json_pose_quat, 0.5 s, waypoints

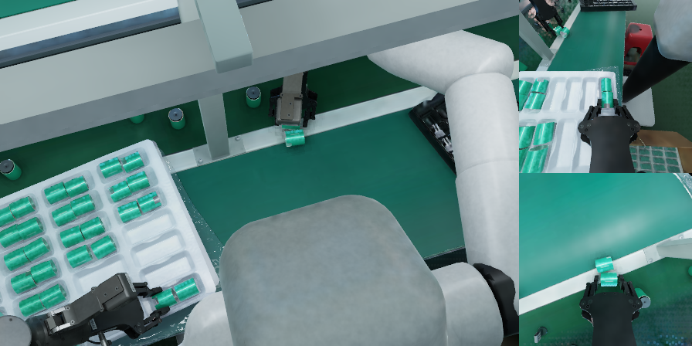R 443 -131 -24, -32 12 -94, 36 93 0, 48. L 164 195 31, 10 -78 -62, -99 -14 2, 28. Camera -13 71 1050, 32 -10 -94, -29 -96 0
{"right": {"position": [0.443, -0.131, -0.024], "rotation": [0.170, -0.181, -0.968, -0.031], "gripper": 0.048}, "left": {"position": [0.164, 0.195, 0.031], "rotation": [0.291, 0.682, -0.588, 0.322], "gripper": 0.028}}

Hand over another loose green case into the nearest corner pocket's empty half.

{"right": {"rotation": [0.170, -0.187, -0.967, -0.032], "gripper": 0.023}, "left": {"position": [0.165, 0.195, 0.031], "rotation": [0.291, 0.682, -0.588, 0.323], "gripper": 0.044}}
